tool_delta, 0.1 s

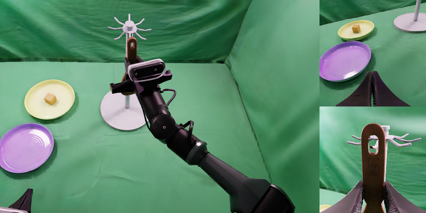R -14 517 459, -38 5 92, 92 3 38, 25. L -278 747 155, 6 32 94, 98 16 -12, 0. Camera 878, 10 84 53, 99 -11 0

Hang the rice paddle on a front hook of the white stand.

R498503510501500500475
